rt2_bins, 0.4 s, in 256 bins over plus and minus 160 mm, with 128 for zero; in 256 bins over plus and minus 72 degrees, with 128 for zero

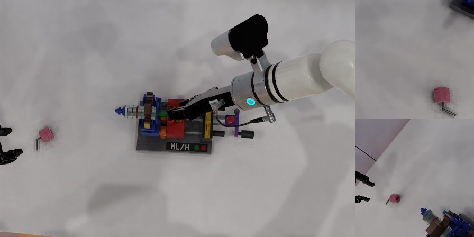R 376 13 137, -2 67 -74, 61 -58 -54, 29. L 314 337 73, 21 -32 -92, -84 -55 0, 41. Camera 158 9 917, 25 1 -97, 4 -100 0

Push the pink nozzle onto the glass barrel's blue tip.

0 128 128 128 128 128 128 139 149 96 105 128 128 127 118
